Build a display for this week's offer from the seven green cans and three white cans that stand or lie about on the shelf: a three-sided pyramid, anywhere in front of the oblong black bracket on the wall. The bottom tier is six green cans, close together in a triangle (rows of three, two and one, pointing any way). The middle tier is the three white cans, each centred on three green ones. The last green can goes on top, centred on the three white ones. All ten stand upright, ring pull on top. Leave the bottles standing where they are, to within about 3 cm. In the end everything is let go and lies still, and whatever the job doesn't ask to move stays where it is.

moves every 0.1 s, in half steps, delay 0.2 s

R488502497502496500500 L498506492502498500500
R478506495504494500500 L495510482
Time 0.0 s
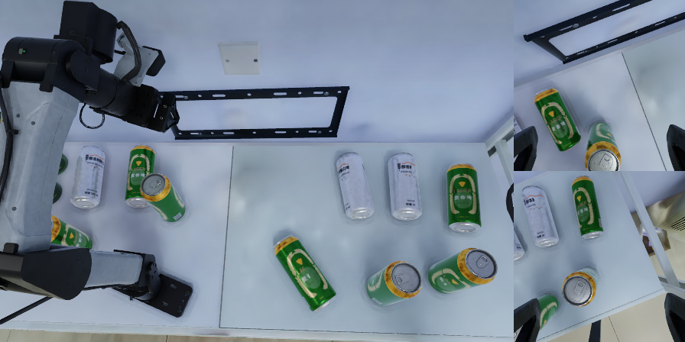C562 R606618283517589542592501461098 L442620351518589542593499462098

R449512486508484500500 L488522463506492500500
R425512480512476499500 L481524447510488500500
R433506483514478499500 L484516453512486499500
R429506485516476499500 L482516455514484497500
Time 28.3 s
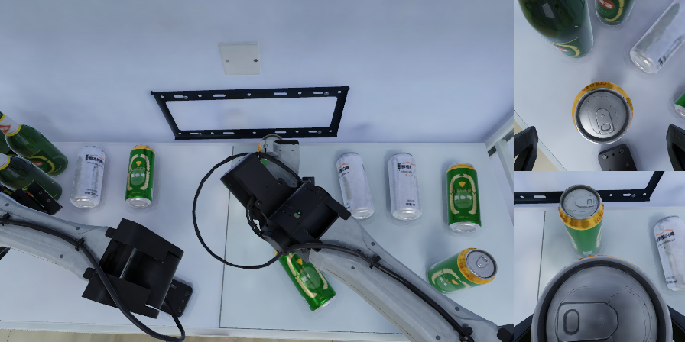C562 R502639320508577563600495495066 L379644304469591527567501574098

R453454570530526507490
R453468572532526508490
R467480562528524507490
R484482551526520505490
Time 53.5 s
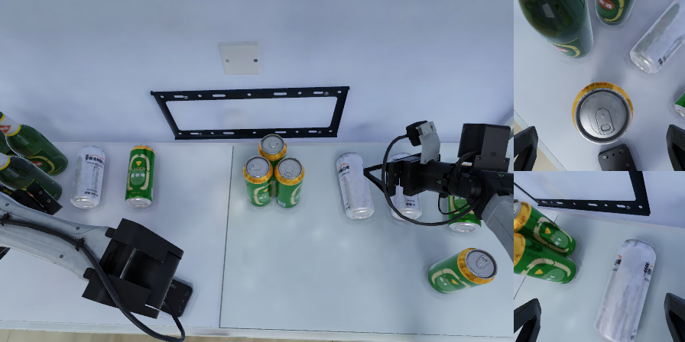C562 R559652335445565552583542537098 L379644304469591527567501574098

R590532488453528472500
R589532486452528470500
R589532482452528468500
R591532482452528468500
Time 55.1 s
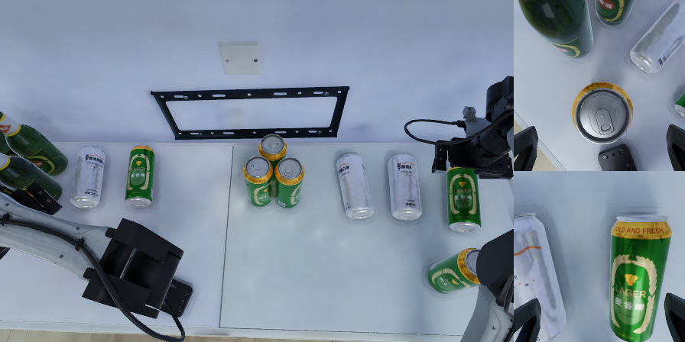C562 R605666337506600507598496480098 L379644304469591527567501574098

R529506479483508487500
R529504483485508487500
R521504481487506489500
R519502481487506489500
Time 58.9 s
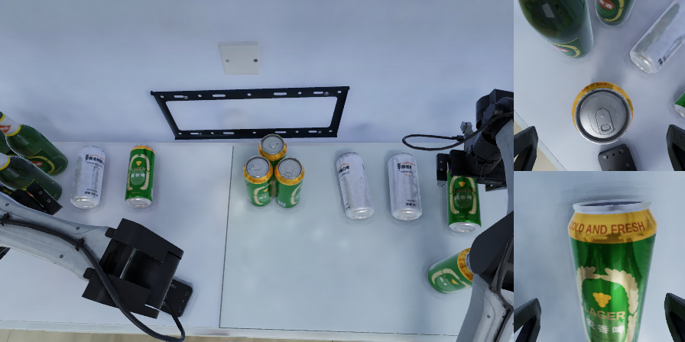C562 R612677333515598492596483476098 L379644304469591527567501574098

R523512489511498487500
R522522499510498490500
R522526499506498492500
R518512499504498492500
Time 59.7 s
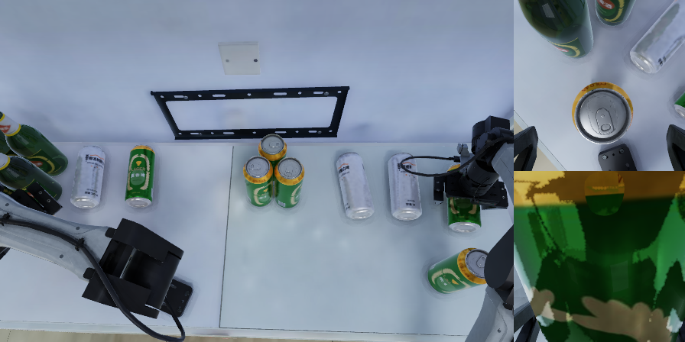C562 R614688327517598493595482476089 L379644304469591527567501574098

R502488494498498496460
R502490494498498496460
R502490494498498496460
R506468500502498494490
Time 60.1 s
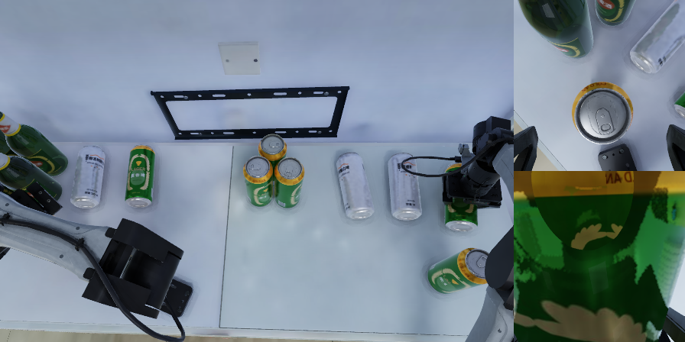C562 R615688327518598493595481476066 L379644304469591527567501574098

R510448504506498490490
R510428502506498490490
R510408502506498490490
R510390500506498490490
R510376504508500490490
R510392502510500490490
R508412498508500490490
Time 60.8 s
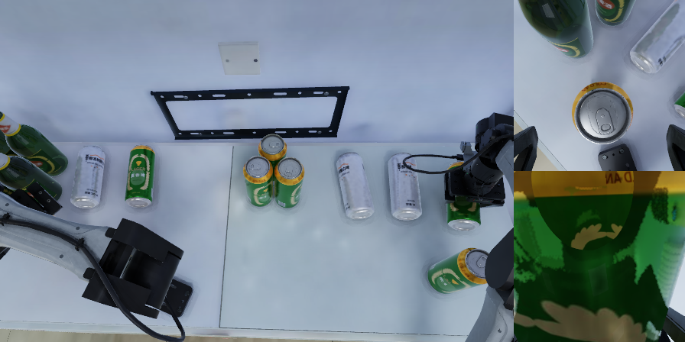C562 R615684327518598492595481476066 L379644304469591527567501574098

R506430492506500490490
R508432494506500490490
R508432500508500490490
R510432502510500490490
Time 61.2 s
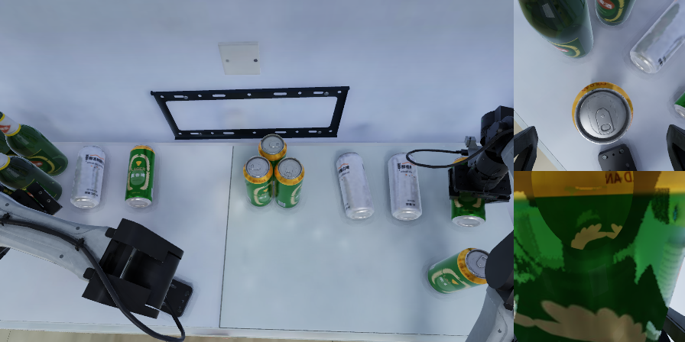C562 R615681327518598492595481476066 L379644304469591527567501574098

R510432504510500490490
R510432504511500489490
R510432504511498487490
R500426504515498487490
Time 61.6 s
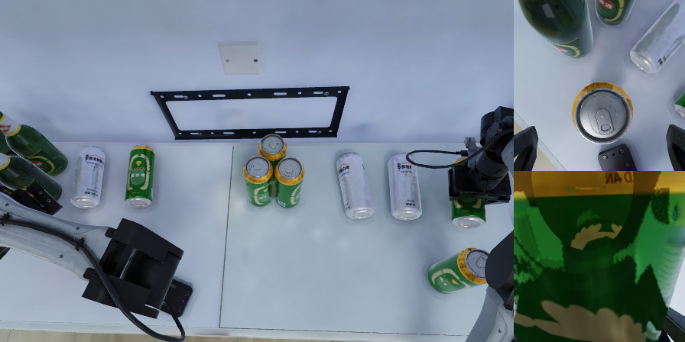C562 R615681326517598491595481476066 L379644304469591527567501574098

R490420504519498487490
R466406502531496488490
R444392505543496488490
R445394513543496488490
R437392525549496488490
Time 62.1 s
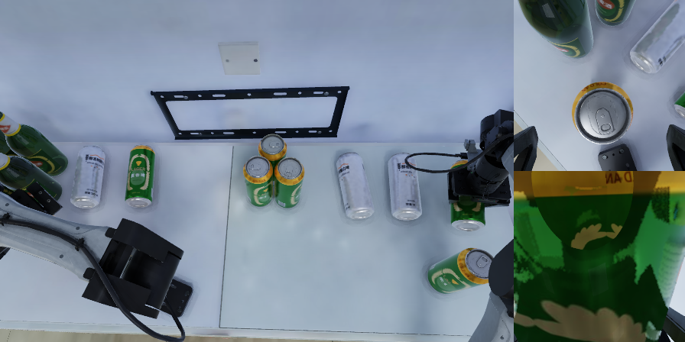C562 R613679324518598494595481477066 L379644304469591527567501574098

R437400531556498489490
R439410523554500491490
R433404523556500491490
R432396533562500491490
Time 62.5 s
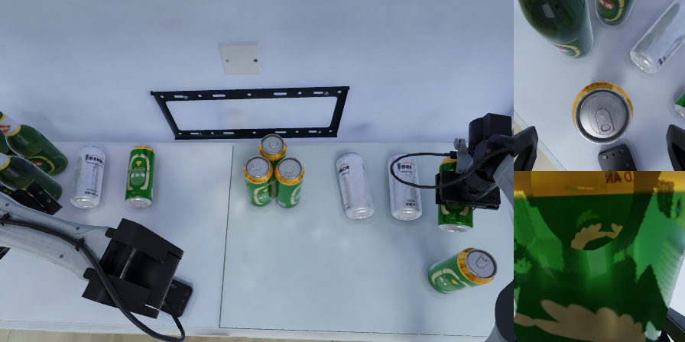C562 R601672322520598508596482478066 L379644304469591527567501574098

R438398537562500491490
R434398539564500491490
R434400541566502491490
R440404539562504491490
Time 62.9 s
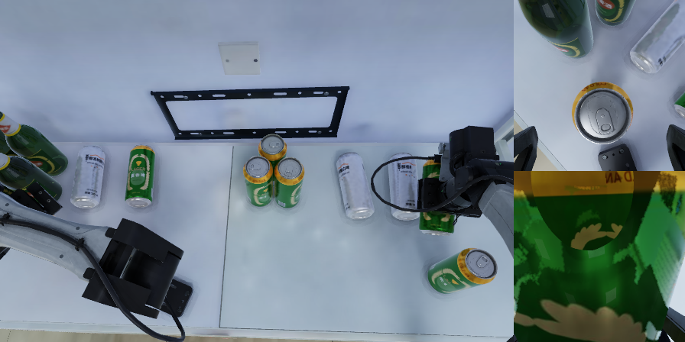C562 R589667320520595525597485479066 L379644304469591527567501574098

R438402541566504493490
R438398543570506493490
R442398543570508495490
R436394543572508496490
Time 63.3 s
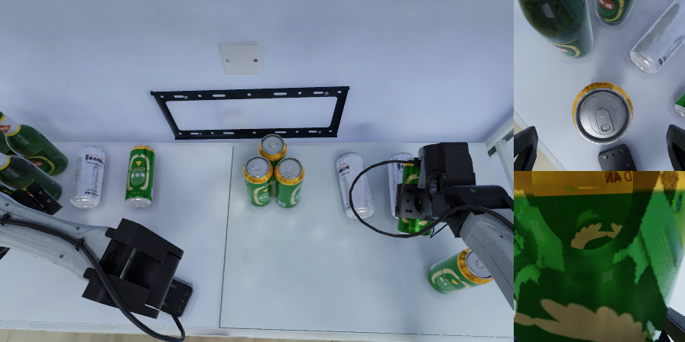C562 R576664319519590540597488481066 L379644304469591527567501574098

R432390545574508498490
R438390545574510498490
R434388543576510502490
R432384541578512504490
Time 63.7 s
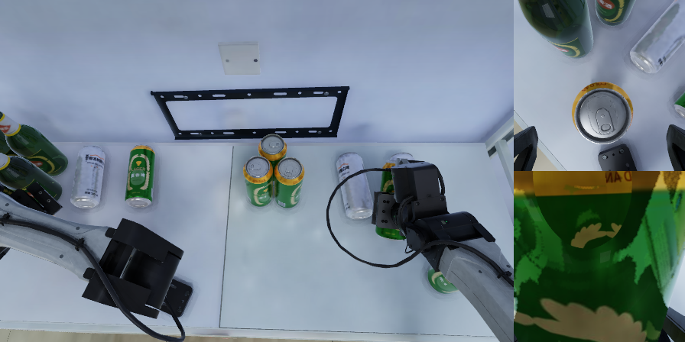C562 R564663318519582554598489483066 L379644304469591527567501574098

R432382539578512506490
R428378538581512510490
R426374536583514512490
R425372532583516514490
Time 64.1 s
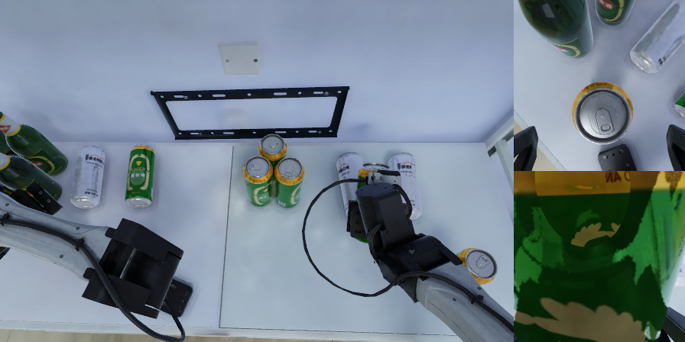C562 R551662317517572568598490486066 L379644304469591527567501574098

R423370528583516518490
R423372528581516520490
R427380524579518522490
R425392522575518522490
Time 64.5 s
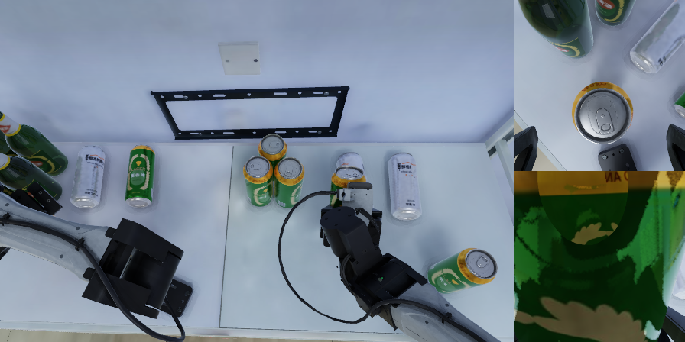C562 R537659316514556581599492489066 L379644304469591527567501574098

R423398516573516524490
R445396517563518525490
R449392515563518527490
R447390515563518529490
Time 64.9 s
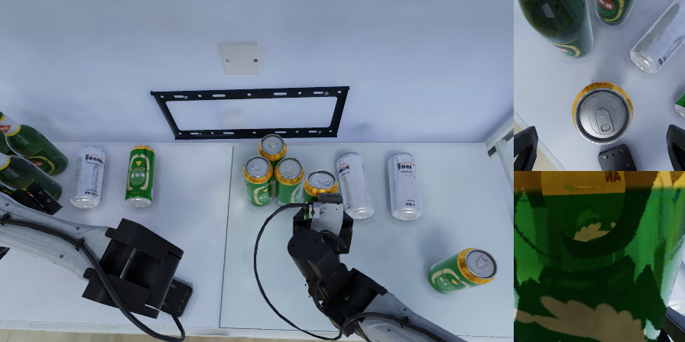C562 R523659315511540591599494491066 L379644304469591527567501574098

R439398513561516529490
R432408509557510529490
R437408515555510529490
R439402521556510533490
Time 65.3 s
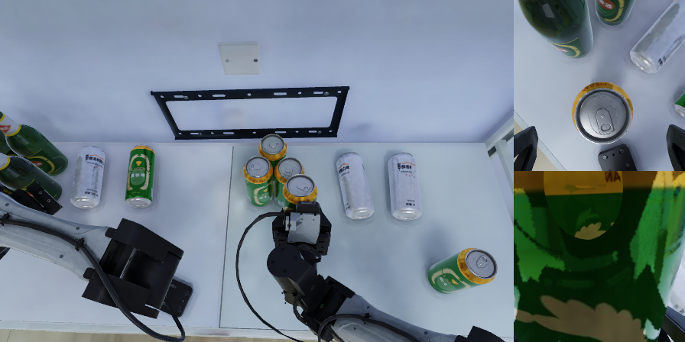C562 R513659316510526596599494491066 L379644304469591527567501574098

R441406529556510535490
R445410529554508535490
R463410522546508536490
R481418515540508534490
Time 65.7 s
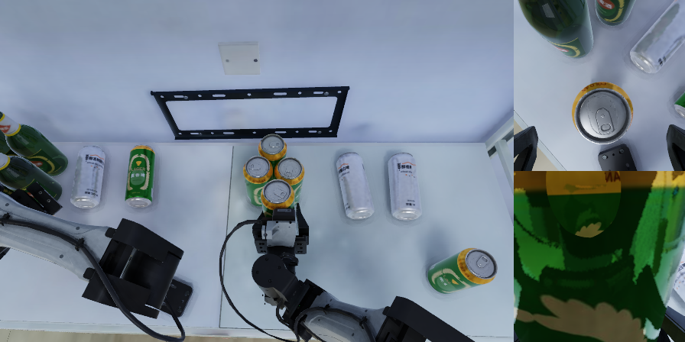C562 R503663319508514599600493493066 L379644304469591527567501574098

R493420512534510536490
R493426512532508536490
R495432512528508535490
R496434510526508533490
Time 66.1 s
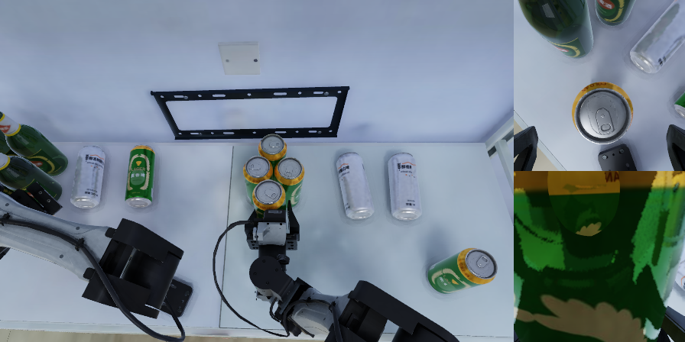C562 R500665321507506600600494493066 L379644304469591527567501574098

R494430510526506533490
R494430510526506533490
R497432512526506531490
R497436512524506531490
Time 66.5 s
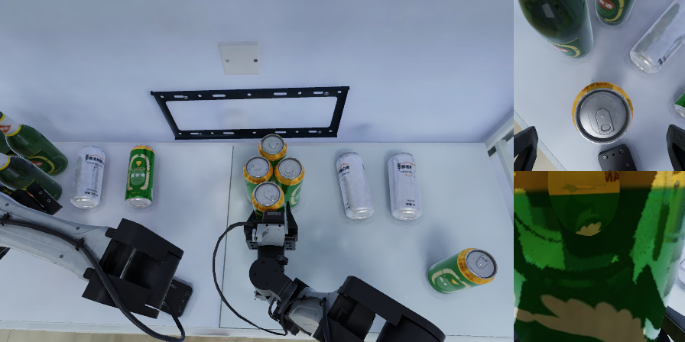C562 R499668321507505600600495493066 L379644304469591527567501574098

R499434512524506531490
R499428512524506531490
R496422510524506531490
R496420510524506531490
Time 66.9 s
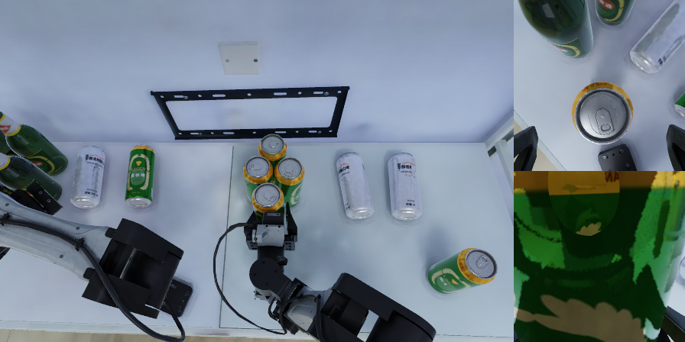C562 R499670322508505600600495493066 L379644304469591527567501574098

R496420508524506531490
R496422508524506531490
R496422508524506531490
R496422508524506531490
R496422508524506531490
R499428512526506533490
R501438514526506535490
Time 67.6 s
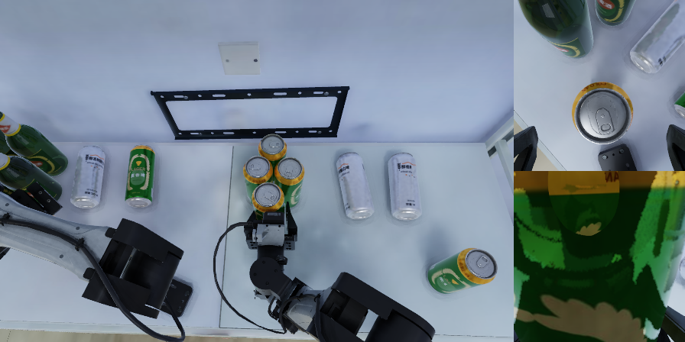C562 R499670322508505600600496492066 L379644304469591527567501574098

R505456516524508531490
R507470518521508527490
R507472516521508527490
R507468514521506527490
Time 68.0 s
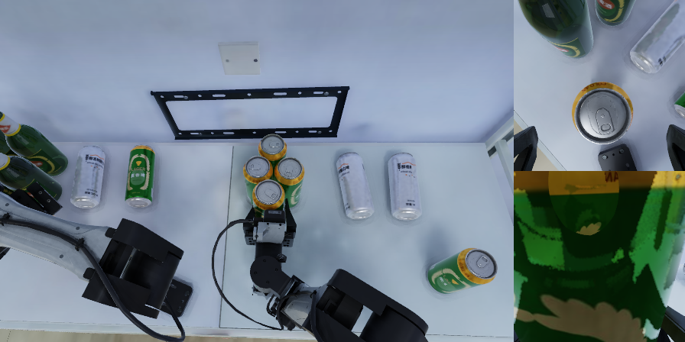C562 R498669324509501600600501491066 L379644304469591527567501574098

R504458510521506525490
R504452508521504525490
R502454506519504525490
R500462506517504523490
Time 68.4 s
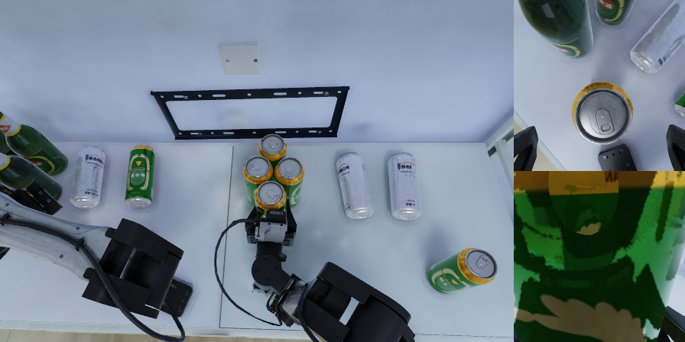C562 R499673325511500599599502489066 L379644304469591527567501574098

R502480504511502513490
R502496502504502508490
R502488502506502508534
R502486502506502508534
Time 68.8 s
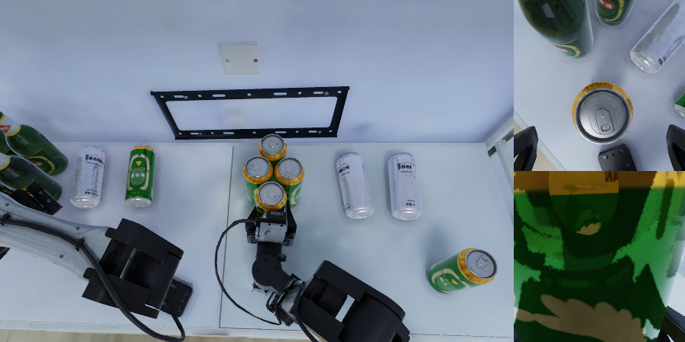C562 R499675326511500599599503489066 L379644304469591527567501574098

R502486502506502508528
R504496500
R504502500
R504504500
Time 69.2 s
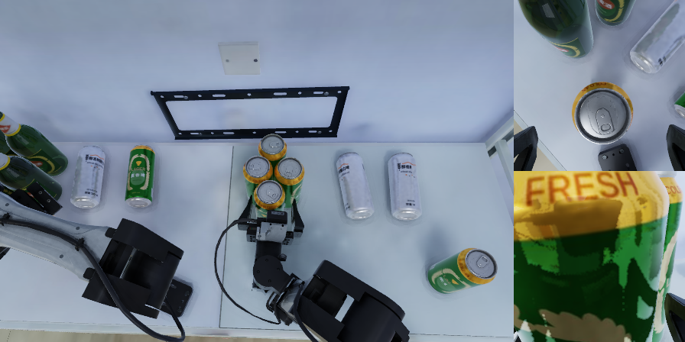C562 R499673326511497599599507489098 L379644304469591527567501574098

R504504500
R504494492
R503486484
R500460464496502498500
R499436446496502496500
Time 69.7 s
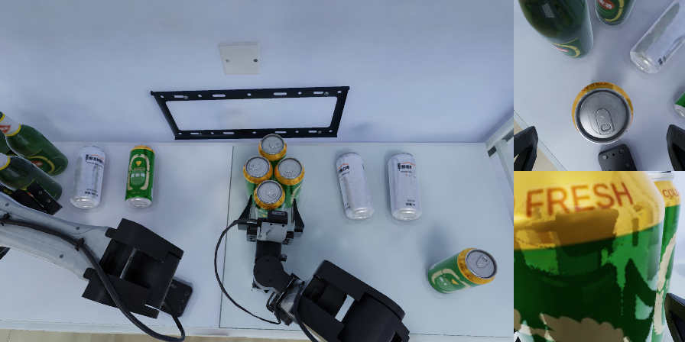C562 R499672326512497599599507489098 L379644304469591527567501574098

R500416424490498494500
R504416412486494493500
R528444415477494489500
R546468422471496487500
